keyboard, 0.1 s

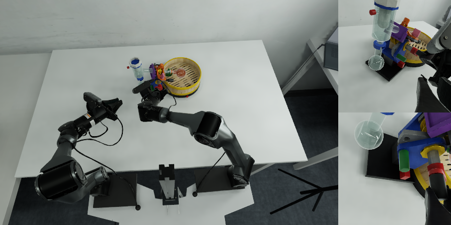R -69 796 523, 14 61 78, 83 -50 24, 14. L -230 719 427, 64 27 72, 77 -22 -59, 15. Camera 924, -1 89 46, 100 1 0

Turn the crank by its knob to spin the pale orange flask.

R> d8 r1 w1 x4
